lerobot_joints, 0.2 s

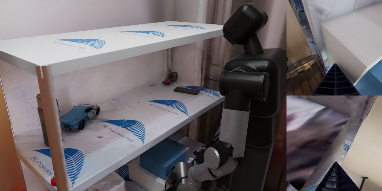R joints -22 -18 72 -38 -22 -25 54, 264 -31 63, 48 59 -65, -84 9 -54, 0. L joints -3 20 -24 -60 82 25 52, 283 139 63, 45 -44 -78, 84 -10 54, 0. Camera -204 1081 1027, 55 -75 -38, -81 -59 0
{"right_j1.pos": -21.6, "right_j2.pos": -18.4, "right_j3.pos": 72.2, "right_j4.pos": -37.9, "right_j5.pos": -22.2, "right_j6.pos": -25.4, "right_j7.pos": 54.4, "right_grip.pos": 0, "left_j1.pos": -2.9, "left_j2.pos": 20.1, "left_j3.pos": -23.7, "left_j4.pos": -59.9, "left_j5.pos": 81.8, "left_j6.pos": 24.7, "left_j7.pos": 52.5, "left_grip.pos": 0}

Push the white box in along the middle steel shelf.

{"right_j1.pos": -24.1, "right_j2.pos": -17.3, "right_j3.pos": 73.5, "right_j4.pos": -34.1, "right_j5.pos": -22.2, "right_j6.pos": -27.1, "right_j7.pos": 56.9, "right_grip.pos": 0, "left_j1.pos": -5.4, "left_j2.pos": 19.4, "left_j3.pos": -23.0, "left_j4.pos": -57.4, "left_j5.pos": 82.7, "left_j6.pos": 25.1, "left_j7.pos": 53.3, "left_grip.pos": 0}
